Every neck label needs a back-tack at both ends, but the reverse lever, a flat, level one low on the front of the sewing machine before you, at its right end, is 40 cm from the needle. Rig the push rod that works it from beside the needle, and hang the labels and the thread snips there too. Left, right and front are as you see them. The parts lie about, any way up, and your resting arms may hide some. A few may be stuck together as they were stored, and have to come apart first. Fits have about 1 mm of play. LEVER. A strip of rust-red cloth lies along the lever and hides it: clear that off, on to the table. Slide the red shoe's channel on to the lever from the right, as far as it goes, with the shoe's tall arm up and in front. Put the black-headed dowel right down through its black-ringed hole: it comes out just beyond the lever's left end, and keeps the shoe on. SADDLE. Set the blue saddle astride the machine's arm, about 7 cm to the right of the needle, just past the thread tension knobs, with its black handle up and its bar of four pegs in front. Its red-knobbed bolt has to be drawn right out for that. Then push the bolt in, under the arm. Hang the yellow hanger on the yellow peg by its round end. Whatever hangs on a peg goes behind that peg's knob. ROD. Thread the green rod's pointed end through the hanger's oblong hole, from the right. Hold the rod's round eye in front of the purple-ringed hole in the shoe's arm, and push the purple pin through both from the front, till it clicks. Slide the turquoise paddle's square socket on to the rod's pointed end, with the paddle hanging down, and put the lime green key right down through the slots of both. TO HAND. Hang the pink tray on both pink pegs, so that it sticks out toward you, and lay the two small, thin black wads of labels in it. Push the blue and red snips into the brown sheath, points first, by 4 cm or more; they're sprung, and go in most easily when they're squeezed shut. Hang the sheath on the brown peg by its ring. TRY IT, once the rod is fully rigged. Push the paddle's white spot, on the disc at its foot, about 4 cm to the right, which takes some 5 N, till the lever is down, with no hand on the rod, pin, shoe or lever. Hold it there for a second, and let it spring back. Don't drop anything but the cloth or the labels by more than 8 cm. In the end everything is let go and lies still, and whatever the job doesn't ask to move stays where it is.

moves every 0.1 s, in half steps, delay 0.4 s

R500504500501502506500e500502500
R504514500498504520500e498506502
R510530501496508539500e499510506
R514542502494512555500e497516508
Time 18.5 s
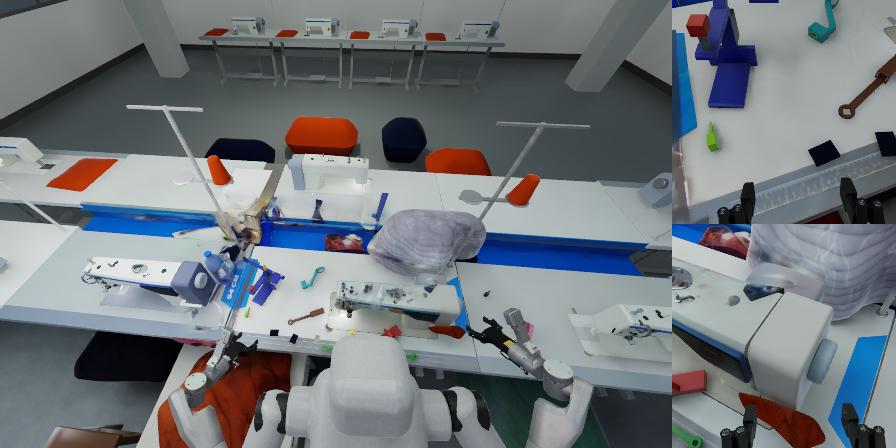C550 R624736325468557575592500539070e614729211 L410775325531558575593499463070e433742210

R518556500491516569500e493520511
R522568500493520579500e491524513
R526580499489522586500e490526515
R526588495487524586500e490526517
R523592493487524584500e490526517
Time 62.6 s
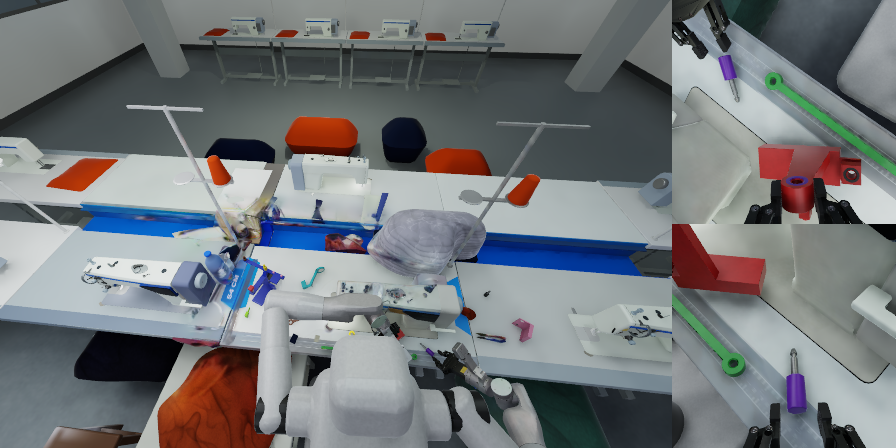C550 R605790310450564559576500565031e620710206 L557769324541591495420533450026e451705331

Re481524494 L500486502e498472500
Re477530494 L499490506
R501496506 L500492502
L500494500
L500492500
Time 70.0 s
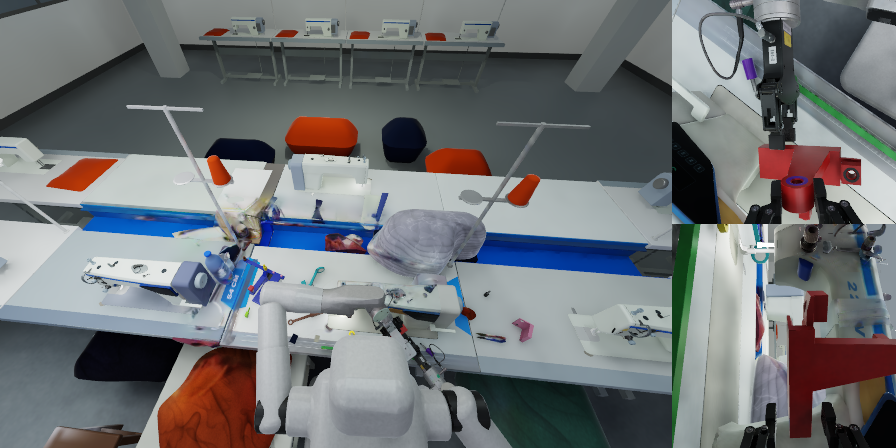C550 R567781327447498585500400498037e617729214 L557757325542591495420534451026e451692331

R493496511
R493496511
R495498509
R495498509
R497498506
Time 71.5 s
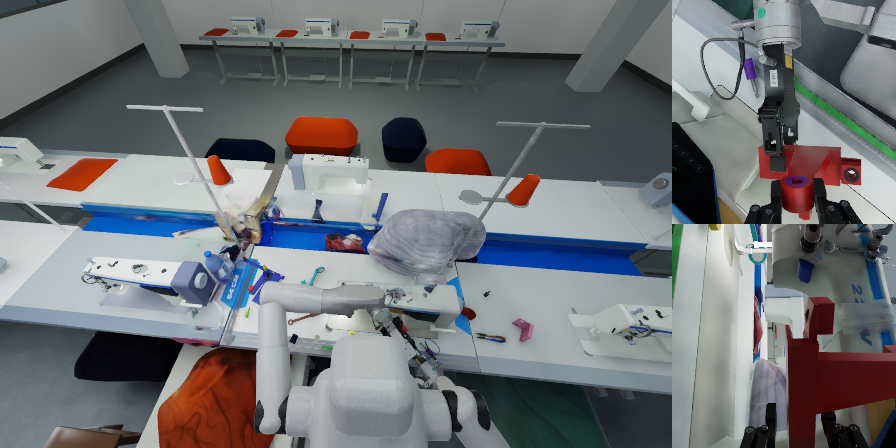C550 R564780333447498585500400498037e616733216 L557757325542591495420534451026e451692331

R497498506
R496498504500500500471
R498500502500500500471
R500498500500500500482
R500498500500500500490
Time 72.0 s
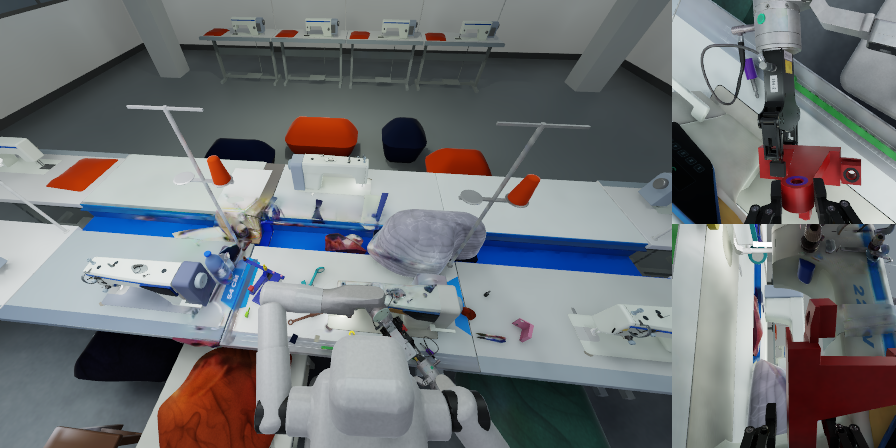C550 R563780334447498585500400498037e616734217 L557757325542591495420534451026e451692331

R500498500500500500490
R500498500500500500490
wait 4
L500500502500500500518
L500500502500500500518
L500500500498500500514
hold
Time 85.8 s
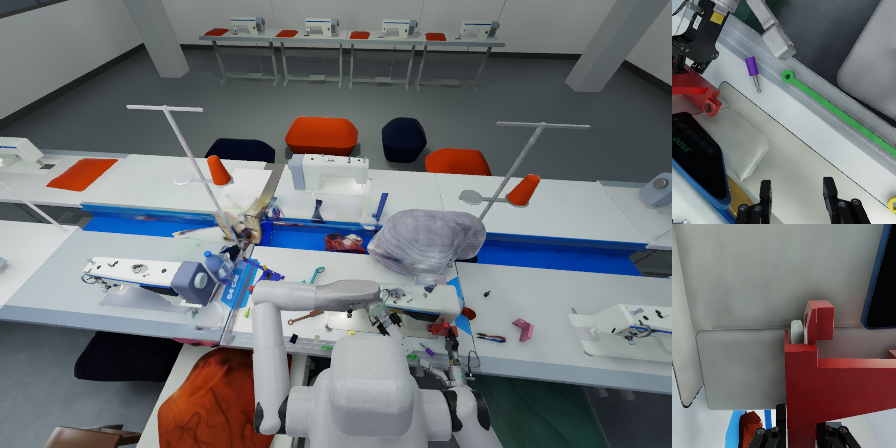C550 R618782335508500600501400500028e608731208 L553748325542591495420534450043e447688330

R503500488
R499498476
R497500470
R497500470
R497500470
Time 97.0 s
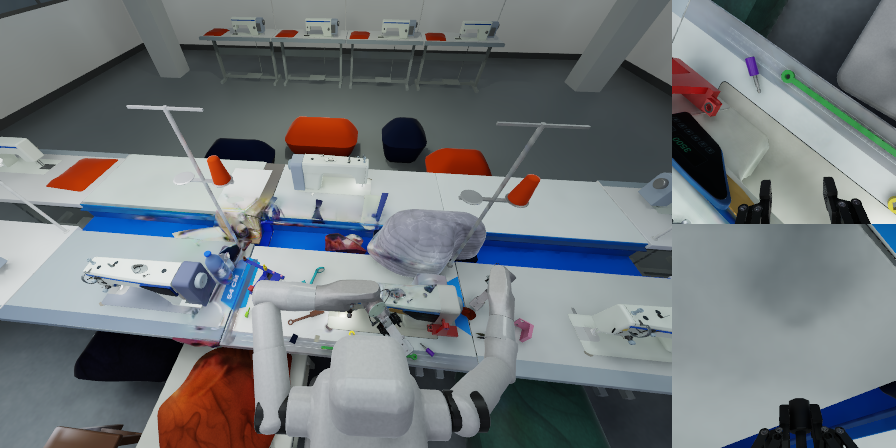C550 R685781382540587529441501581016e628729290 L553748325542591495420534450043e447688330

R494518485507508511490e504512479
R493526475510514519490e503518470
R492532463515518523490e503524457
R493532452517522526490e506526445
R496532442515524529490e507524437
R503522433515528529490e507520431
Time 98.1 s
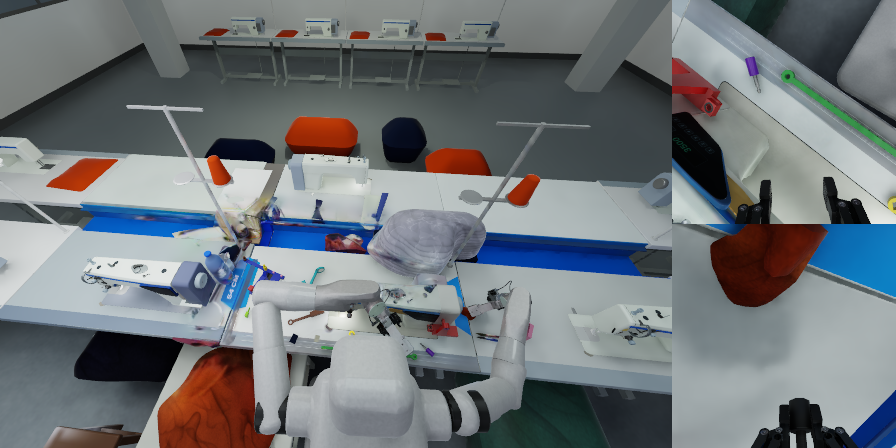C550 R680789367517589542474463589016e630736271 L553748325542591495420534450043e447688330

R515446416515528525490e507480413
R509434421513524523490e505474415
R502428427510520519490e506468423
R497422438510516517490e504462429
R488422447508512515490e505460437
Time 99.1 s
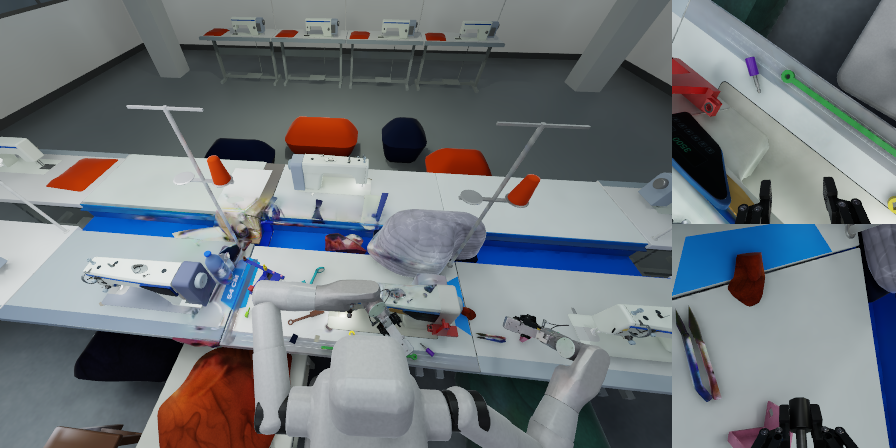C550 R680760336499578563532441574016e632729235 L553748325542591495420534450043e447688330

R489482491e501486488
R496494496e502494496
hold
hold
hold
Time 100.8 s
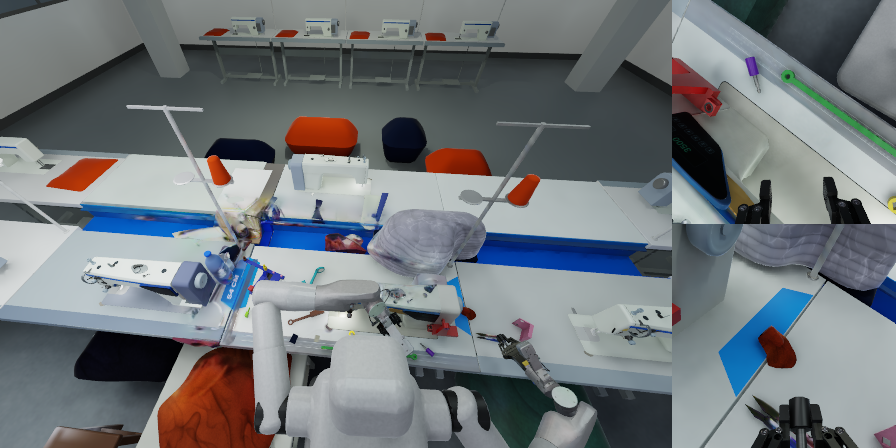C550 R664777322483543589590470531016e616733216 L553748325542591495420534450043e447688330

R498508498
hold
hold
hold
R500504500
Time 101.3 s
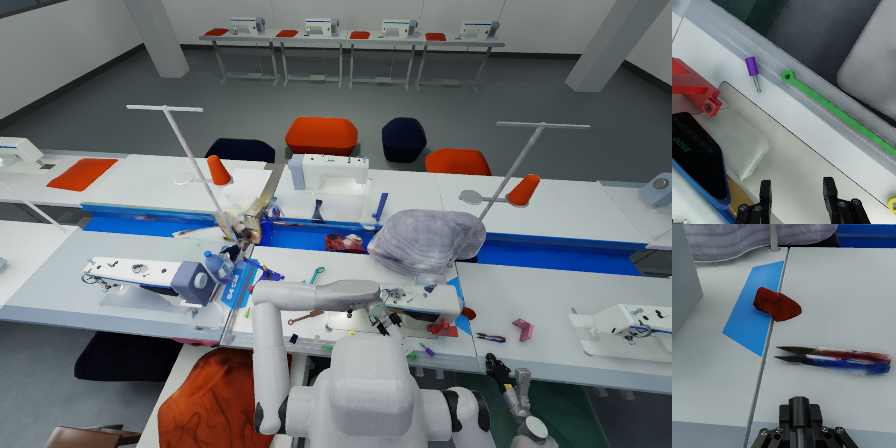C550 R660797312499533594600500501016e603739211 L553748325542591495420534450043e447688330

R500506500
R500506500
R500506500
R500508500
R500508500
R498504500
R500504500
R500506500
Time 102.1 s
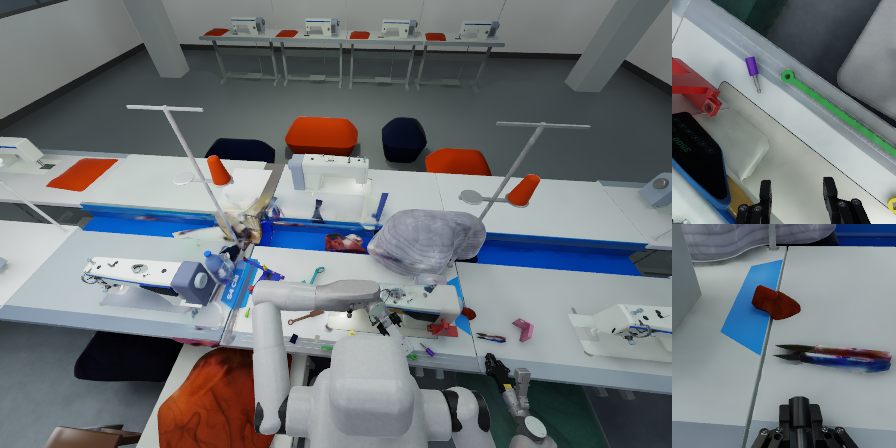C550 R661799312499533594600501501016e603739212 L553748325542591495420534450043e447688330

R500506500
R500506502
R500506502
R498506500
R498504500
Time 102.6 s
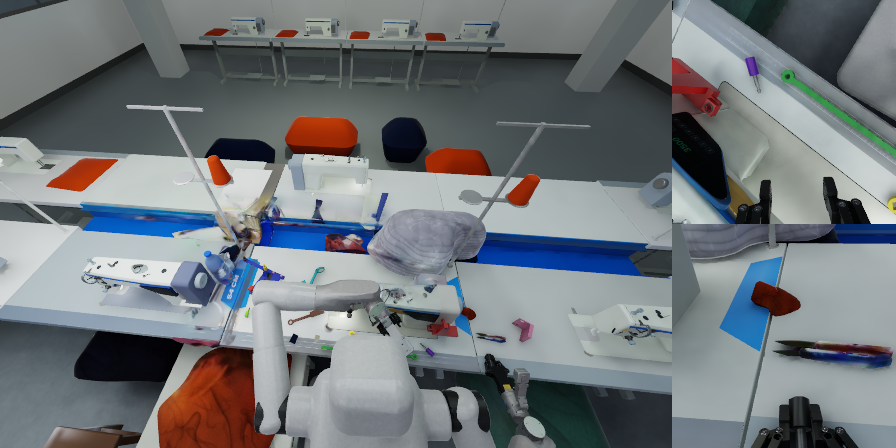C550 R661800312499533594600501501016e603740212 L553748325542591495420534450043e447688330

R498504498
R500504498
R500504498
R500504498
R500504498
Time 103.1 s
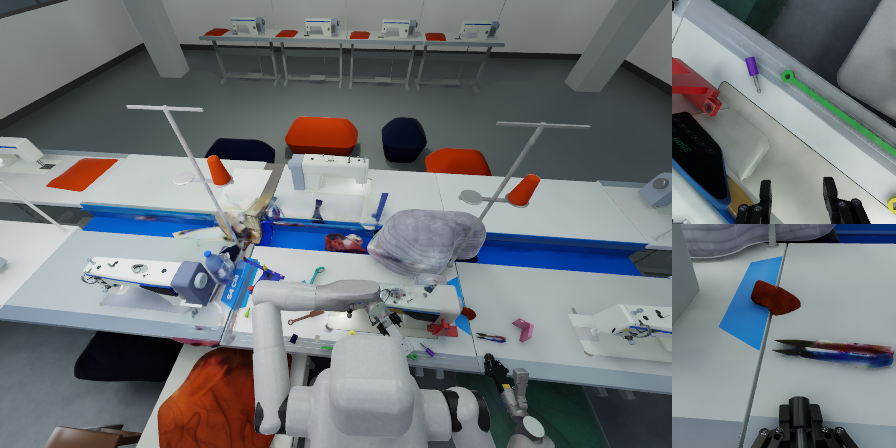C550 R661801312499533595600500501016e603740213 L553748325542591495420534450043e447688330

R500500500
hold
hold
hold
R500500500500500500514
R500500500500500500514
R500500500500500500511
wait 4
R501496488
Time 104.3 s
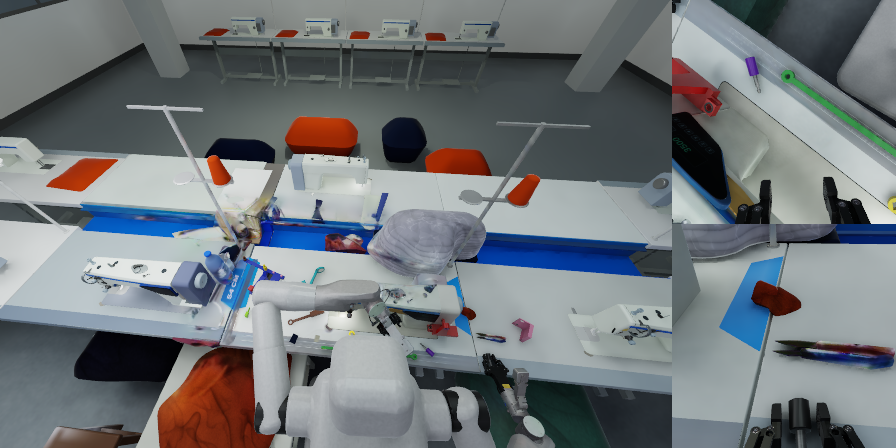C550 R661800312499533595600500501029e603740212 L553748325542591495420534450043e447688330

R501492476
R501490472
R501488474
R502484478
R502484480
R502486484
R503490492
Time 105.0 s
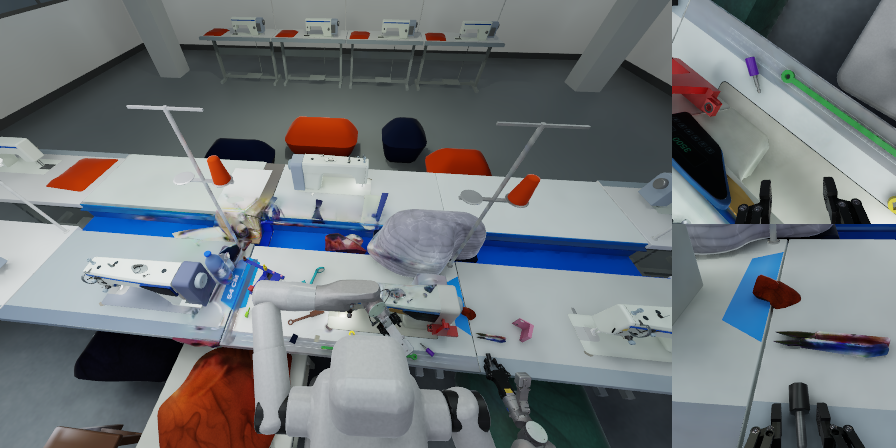C550 R660800308499534594600501501029e602739211 L553748325542591495420534450043e447688330

R503458490
R502426484
R501448488
R499482494
R500494500
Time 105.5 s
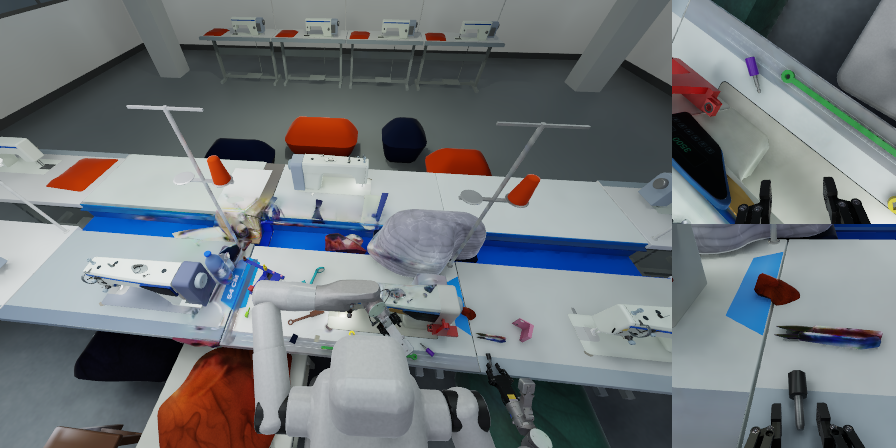C550 R660797303499534594600501501029e601737208 L553748325542591495420534450043e447688330

R500494502
R500494504
R500494504
R500494502
R500496502
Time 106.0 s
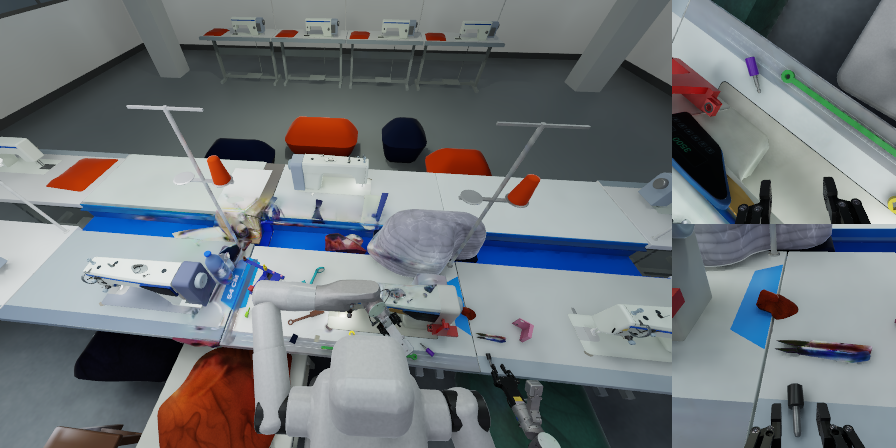C550 R661790301499533594600501501029e599733204 L553748325542591495420534450043e447688330

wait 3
R504498502e502498500
R513494505496500500500e512492499
R525490509488502503500e524482499
R534484514482502504500e538470498
R536480520476500505500e548462501
R535482524470500505500e557454504
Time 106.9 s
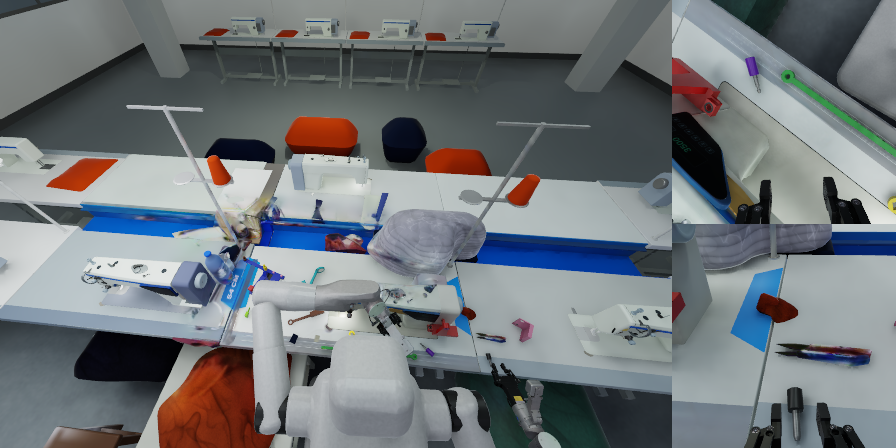C550 R662789302499534594600501501029e601731204 L553748325542591495420534450043e447688330

R530482531468500503500e561448509
R520486532464498502500e564444515
R509490529458498503500e567440523
R499494526456496501500e566440529
R486500524454494499500e564440537
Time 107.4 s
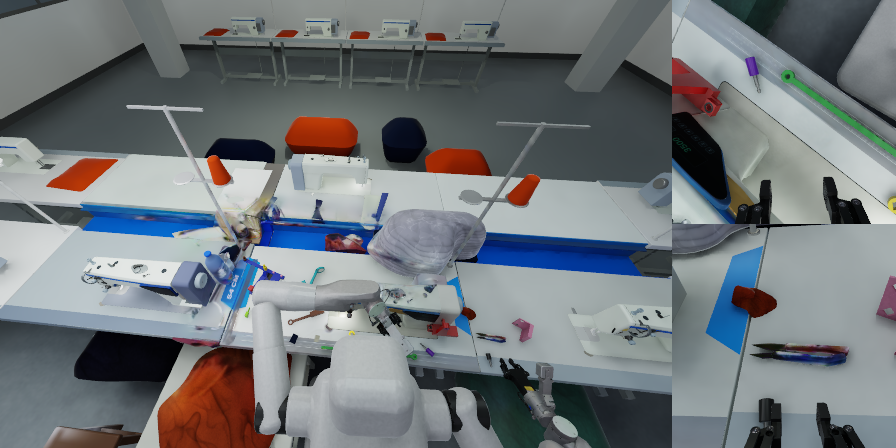C550 R671786307499554584600507496029e612723206 L553748325542591495420534450043e447688330

R478506517454494499500e559444542
R471508507453492497500e553448546
R468508499455492495500e547454547
R465506494459490494500e541460546
R467506490463490494500e533466543
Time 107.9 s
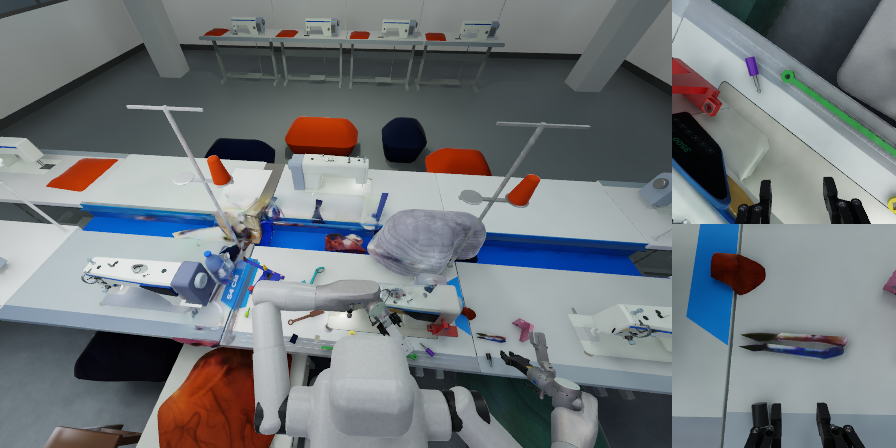C550 R670786312497582557600507494029e627709213 L553748325542591495420534450043e447688330

R473506489469492493500e526474537
R477504490477492496500e519482530
R487502493486496498500e510490517
R496502496494498499500e505496508
hold
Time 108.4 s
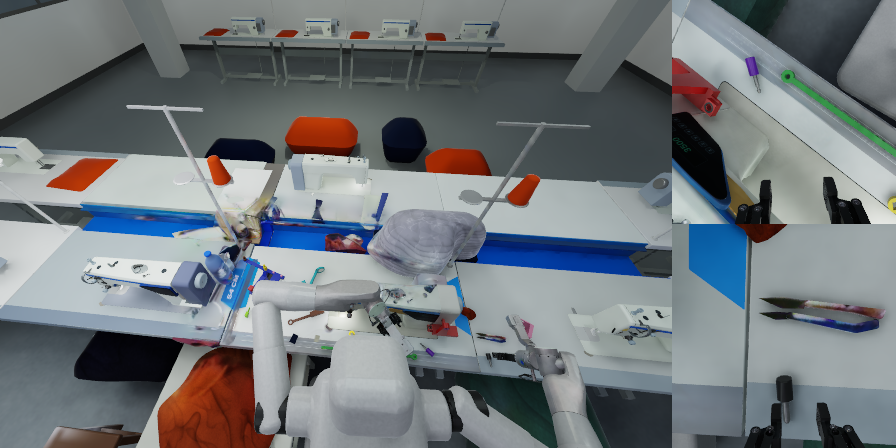C550 R663787310499596527600502498029e636700222 L553748325542591495420534450043e447688330

hold
hold
hold
R500512502500500500505
R500524504500500500505
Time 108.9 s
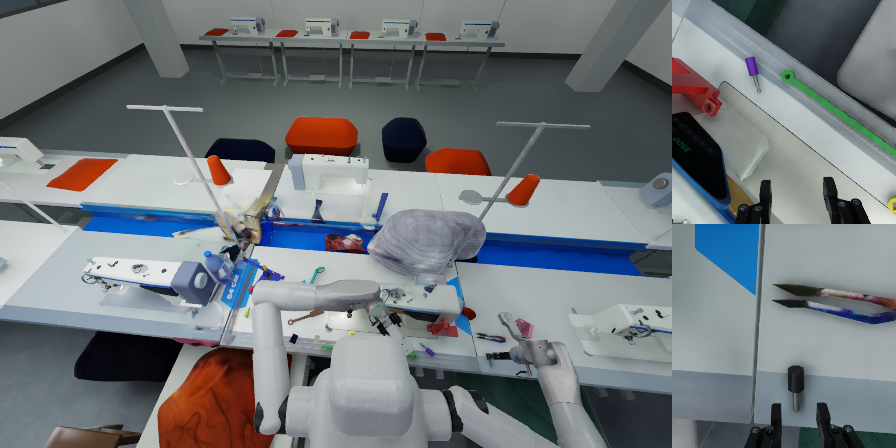C550 R661788309499598519600501500029e639698226 L553748325542591495420534450043e447688330

R500530504
R500528504
R500520504e500520504
R500522504e501520506
R499526508
R499524506
R498522504
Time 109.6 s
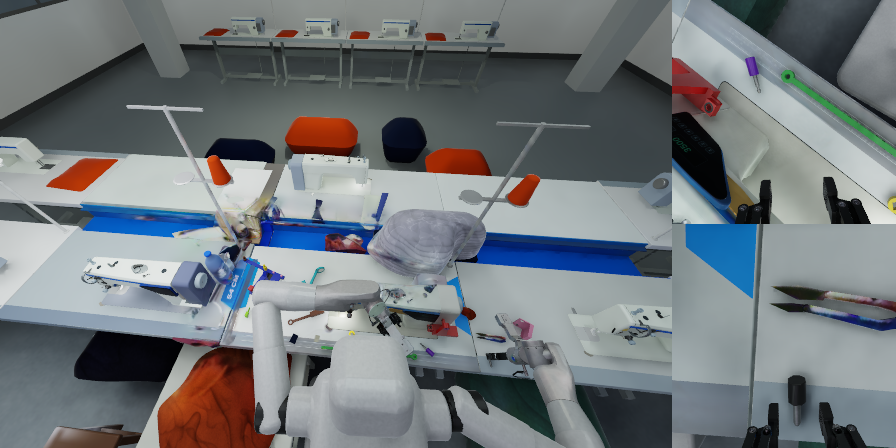C550 R661794310500598518600500501033e640700228 L553748325542591495420534450043e447688330

R500524504
R500520504
R500510502500500500474
R500502502500500500474
R502502500500500500484
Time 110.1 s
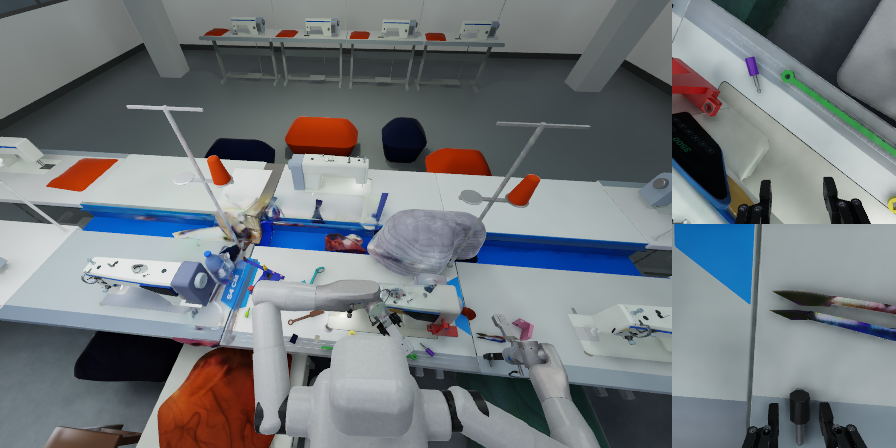C550 R660800311499598519600501500033e640702230 L553748325542591495420534450043e447688330

R502502500500500500491
R500502498500500500491
R500502498500500500491
R500478498
R500456498
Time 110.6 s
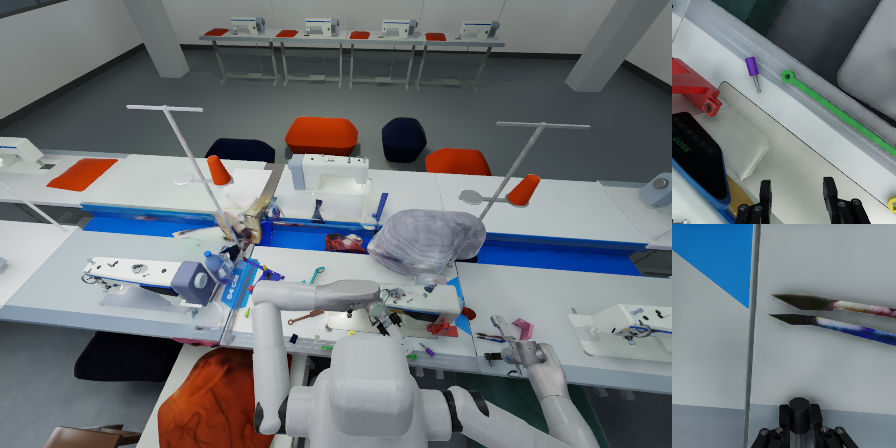C550 R660801312499598519600501501016e640703231 L553748325542591495420534450043e447688330

R502444502
R502446500
R500468498
R500490498
hold
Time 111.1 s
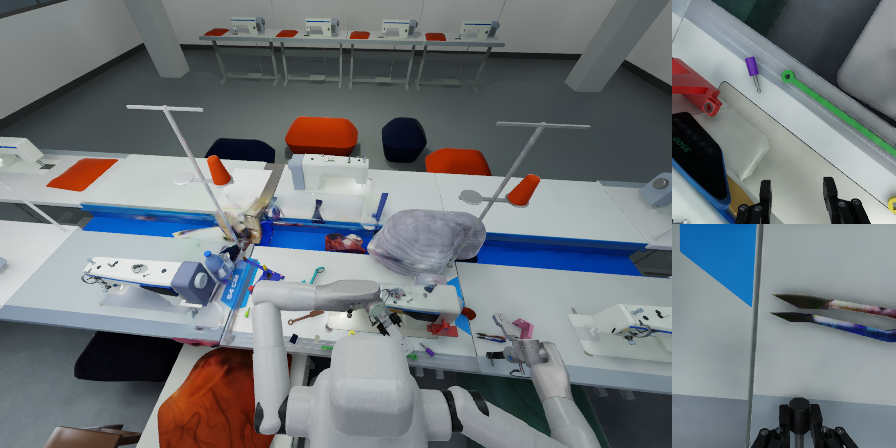C550 R660794312499598519600501501016e640702229 L553748325542591495420534450043e447688330

hold
hold
R495502494e495502492
R483512478508500499490e480504466
R467520459516502498490e458506430
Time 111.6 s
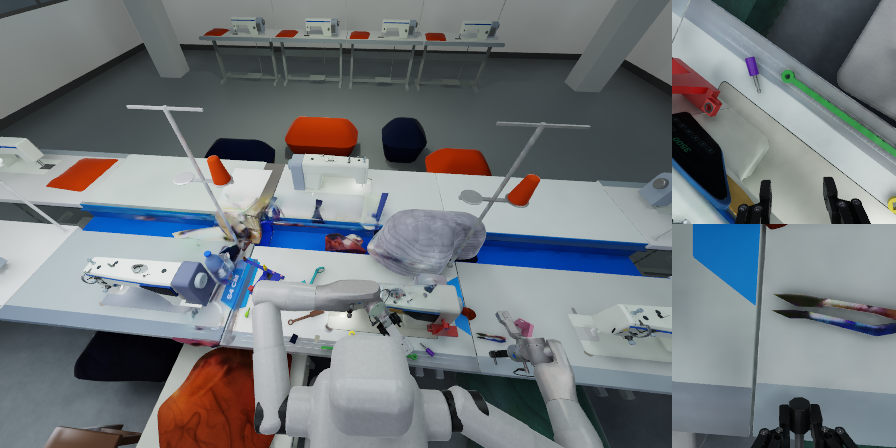C550 R661790311499598519600501501016e638701225 L553748325542591495420534450043e447688330

R449520441522504498490e435504406
R437508442528508497490e414498395
R436488447532512495490e400490396
R439470458532516495490e391482407
R450458469529518493490e397478425
R464456482525516493490e412480445
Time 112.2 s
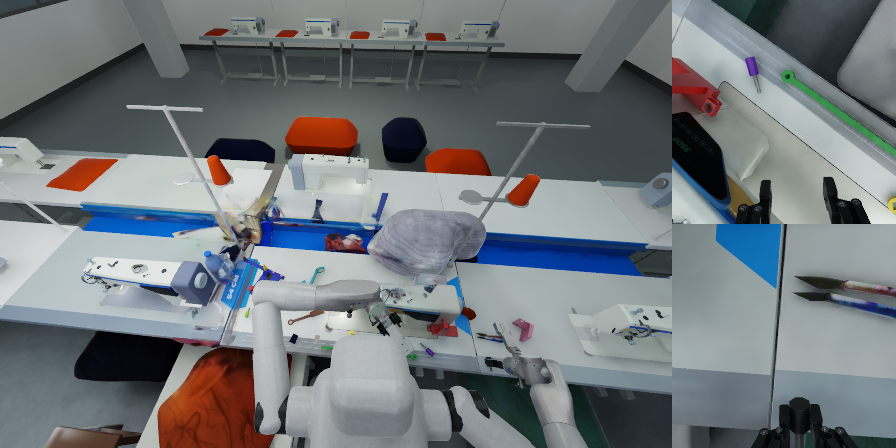C550 R653792305503594533600497500016e629701214 L553748325542591495420534450043e447688330

R477470488516510496490e442486468
R491488493506504497490e477492488
R498498498
hold
hold
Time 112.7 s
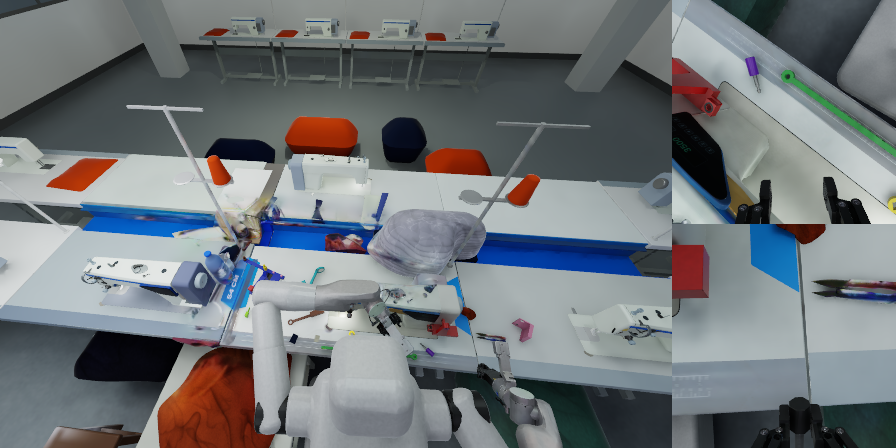C550 R641783298514582556599492486016e607698194 L553748325542591495420534450043e447688330

hold
R500502502e500502500
R505508506504502496490e500508500
R511518511507504487490e500516502
R512526517510504483490e498526502
R507528523514504480490e498534504
R499526532518506480490e498540504
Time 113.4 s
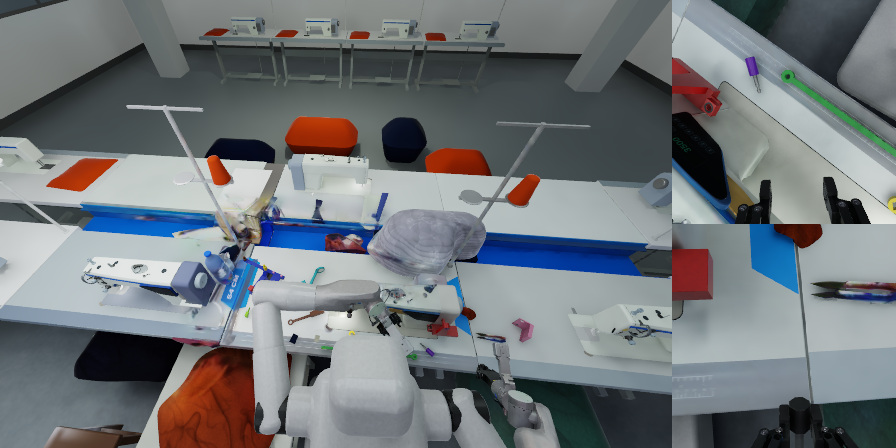C550 R642783298517580557598490485016e604698193 L553748325542591495420534450043e447688330

R488522540522506480490e497546506
R475514545526504477490e497550508
R459504551530504479490e497552512
R443494552534506482490e498554514
R427482552539506486490e496554517
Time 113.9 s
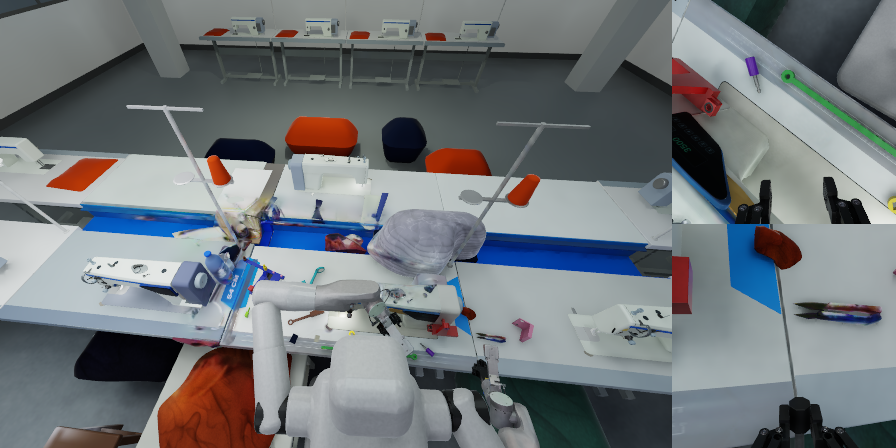C550 R644788304533568565594474479016e604704194 L553748325542591495420534450043e447688330

R415470548543504491490e496552519
R406460540544504497490e496550521
R403454529544504501490e496548521
R404450521543504507490e496546523
R411454510540504512490e496542523
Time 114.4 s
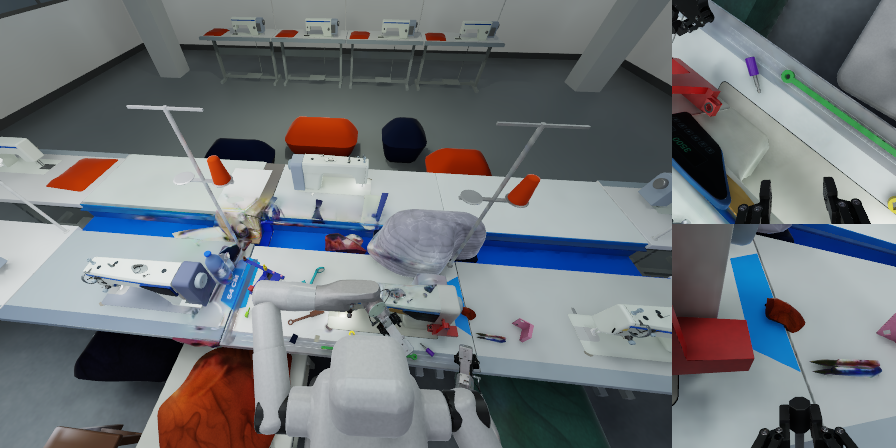C550 R631785317548537580587465464016e603717197 L553748325542591495420534450043e447688330

R418454503538504512490e496538521
R429462498532502515490e496532519
R443470496526500513490e498524516
R461480494517500510490e499518512
R477490496509500507490e499510508
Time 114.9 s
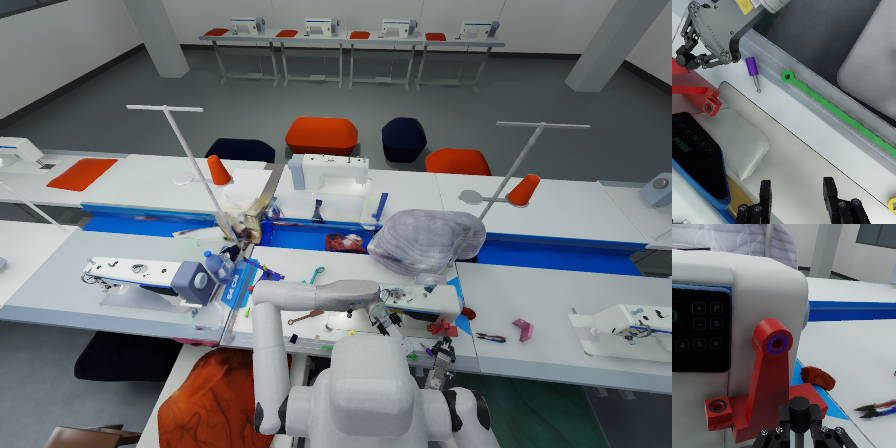C550 R606770321552503585585487449016e603728203 L553748325542591495420534450043e447688330

R490498499e498506504
hold
hold
hold
hold
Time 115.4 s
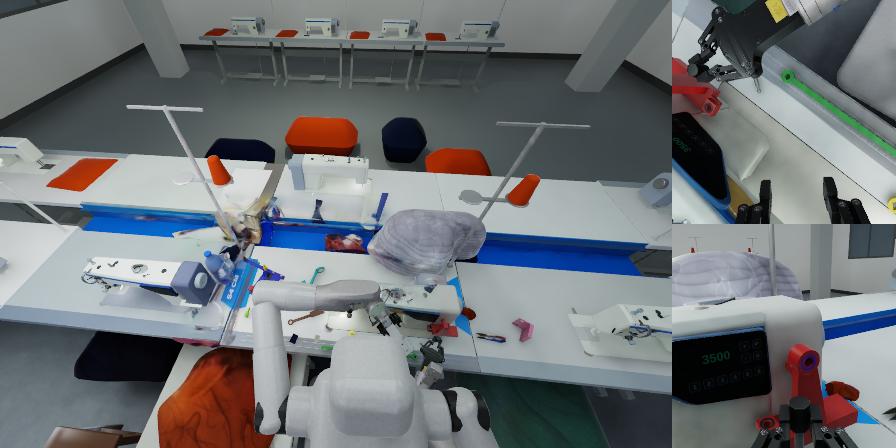C550 R598765320552495585585502448016e602733206 L553748325542591495420534450043e447688330

R499502524e495520513
R496502571e488552538
R495498583e485560546
R497490549e491534529
R502494516
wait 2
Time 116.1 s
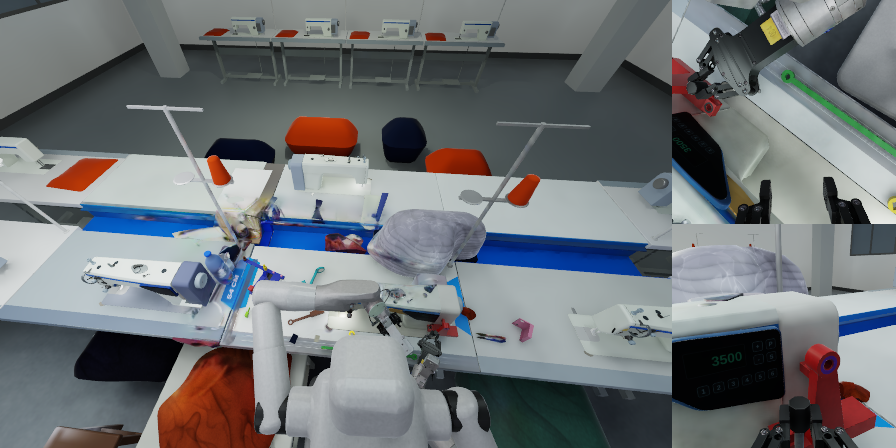C550 R597766330552496585585501448016e601737209 L553748325542591495420534450043e447688330

hold
R502502502
R502502504
R503500506
R503500506e473502489
R503500506e468502485
R506504501
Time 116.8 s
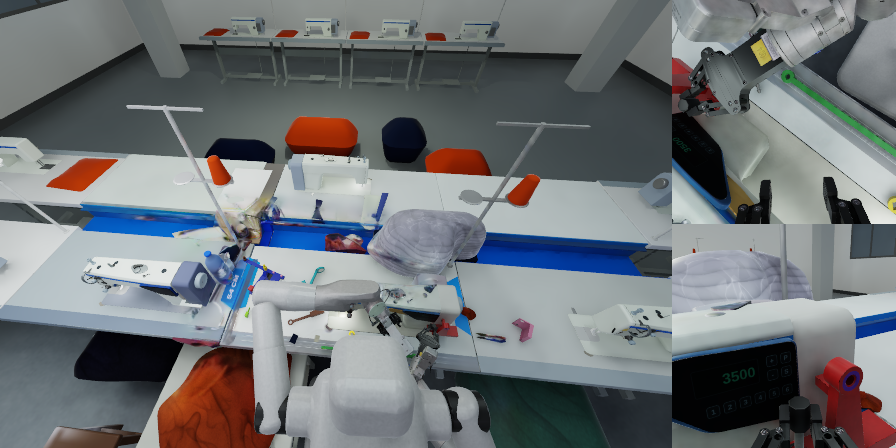C550 R597765332552495585585502448016e600741212 L553748325542591495420534450043e447688330

R504502502
R502502504
R503502506
R503502506e488504497
R503502506502500502490e486504498
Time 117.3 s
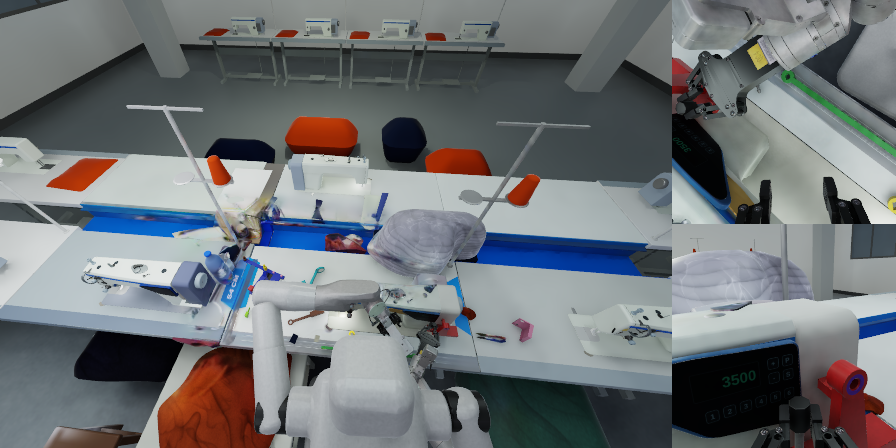C550 R597765334552495585585502448016e596742211 L553748325542591495420534450043e447688330

R504502504
R502502502
R502502502
R500504502
R500504500
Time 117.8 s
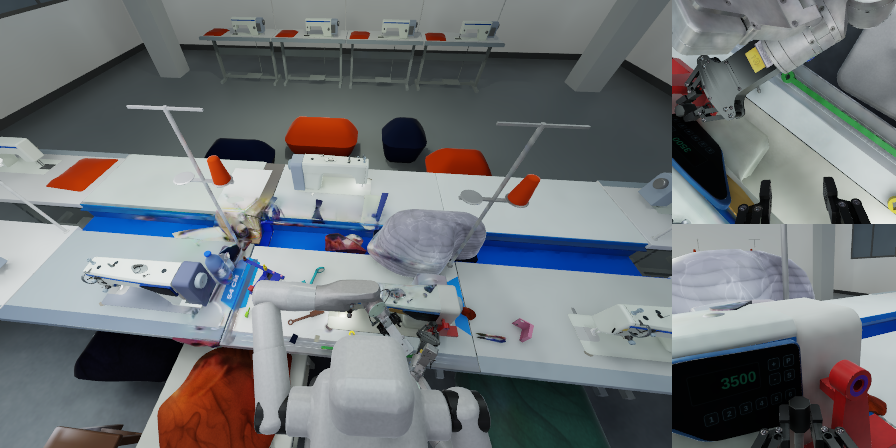C550 R598766335552495585585502448016e595743211 L553748325542591495420534450043e447688330

R500506500
R500506500
R500506500
hold
R500504500
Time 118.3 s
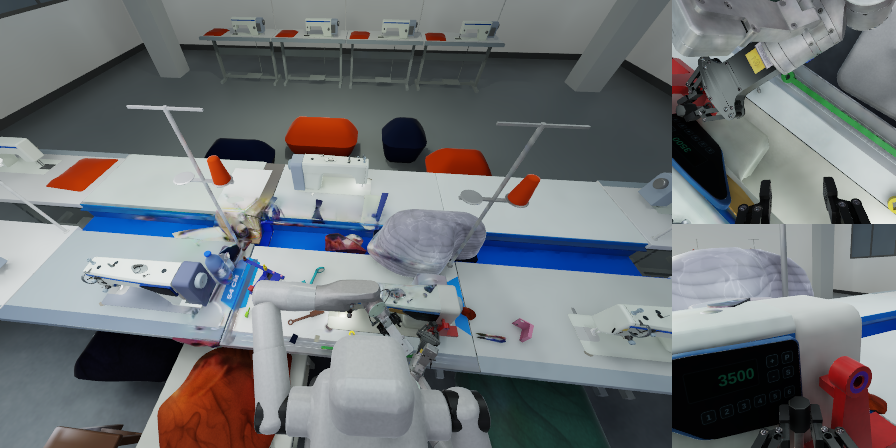C550 R598767335552495585585502448016e594743211 L553748325542591495420534450043e447688330

R498504502
R498506502
R498504500
R498506500
R498506500
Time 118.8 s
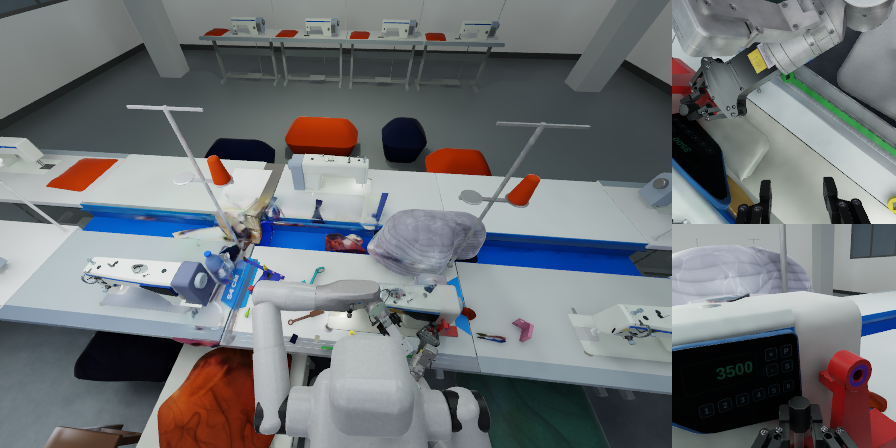C550 R598768335552495585585502448016e594743212 L553748325542591495420534450043e447688330

R498504500
R498504500
R498506500
R498506500
R498506500
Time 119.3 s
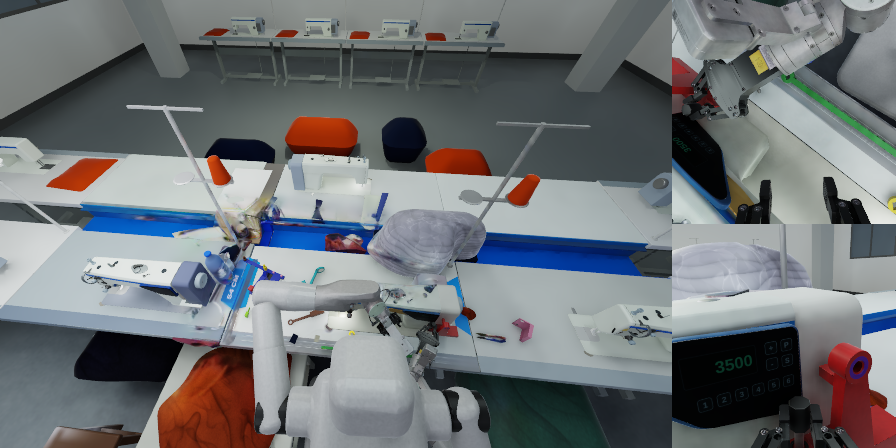C550 R598769335552495585585502448016e594744212 L553748325542591495420534450043e447688330

R498506500
R498506500
R498504500
R498506500
R498506500
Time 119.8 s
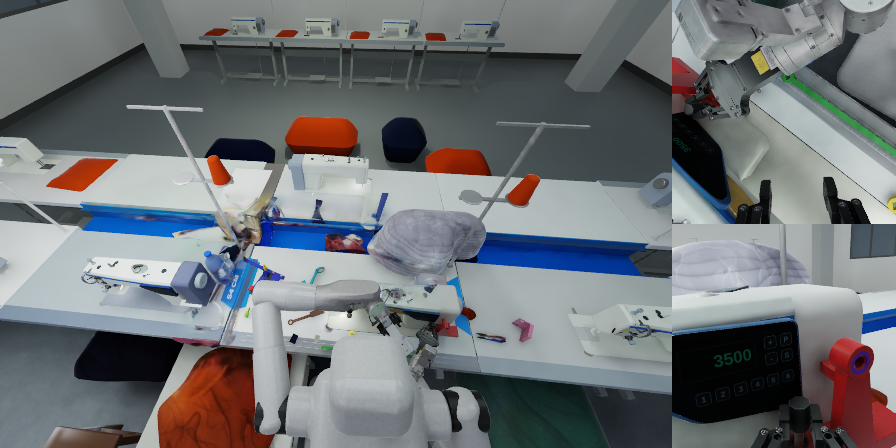C550 R598771335552495585585502448016e594744213 L553748325542591495420534450043e447688330

R498506500
R498506500
R498508500
R498508500
R496504500
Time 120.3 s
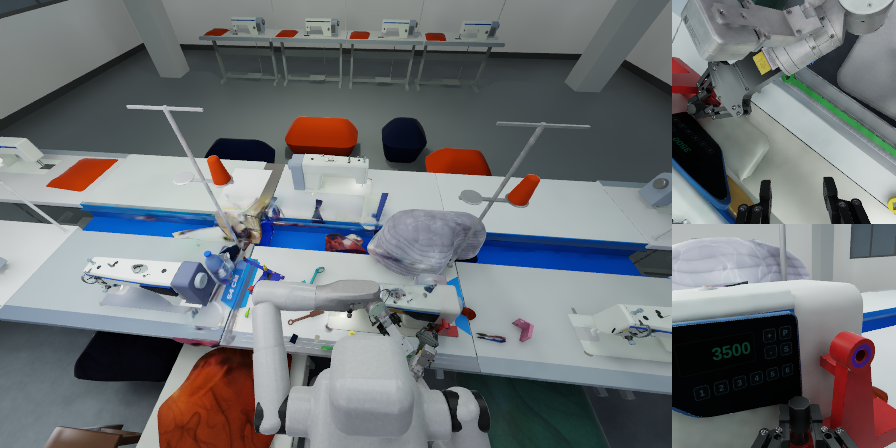C550 R598772335552495585585502448016e594745213 L553748325542591495420534450043e447688330

R498504500
R498506500
R498506500
R498506500
R498506500
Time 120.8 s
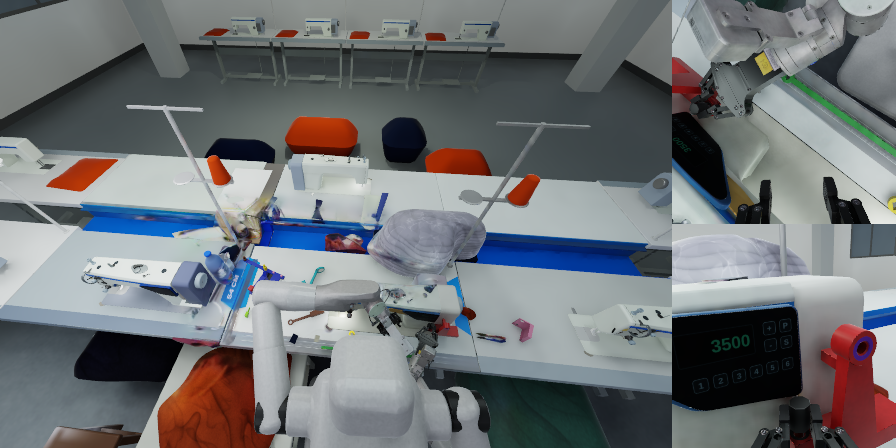C550 R598773336552495585585502448016e593745213 L553748325542591495420534450043e447688330

R498506500
R498504500
hold
hold
hold
